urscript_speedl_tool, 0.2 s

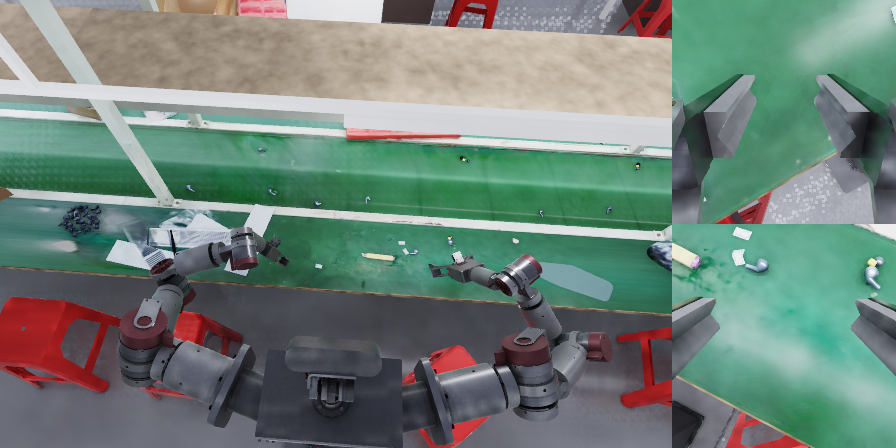R 382 1268 570, -22 80 55, 93 0 36, 83. L -192 1315 601, 19 96 22, 82 -3 -57, 41. Camera 1375, 1 87 49, 100 -1 0

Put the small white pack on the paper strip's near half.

speedl(in_tool([0.008, -0.005, 0.019, -0.01, 0.03, 0.02]), a=5) # right
rq_move(0) # right
speedl(in_tool([0.145, 0.207, 0.086, 0.26, -0.18, -0.78]), a=5) # left
rq_move(125) # left
